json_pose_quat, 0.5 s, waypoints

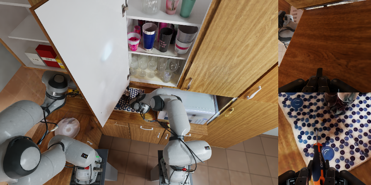R 585 -38 89, 20 31 -93, 82 -57 -1, 29. L 381 171 736, 10 -88 -47, 7 -47 88, 0. Camera -150 -37 1557, 53 -1 -85, 2 -100 2
{"right": {"position": [0.585, -0.038, 0.089], "rotation": [0.090, -0.870, -0.456, -0.165], "gripper": 0.029}, "left": {"position": [0.381, 0.171, 0.736], "rotation": [0.514, 0.856, 0.056, 0.024], "gripper": 0.000}}

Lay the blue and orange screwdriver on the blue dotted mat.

{"right": {"position": [0.579, -0.063, 0.044], "rotation": [0.089, -0.870, -0.454, -0.168], "gripper": 0.000}}
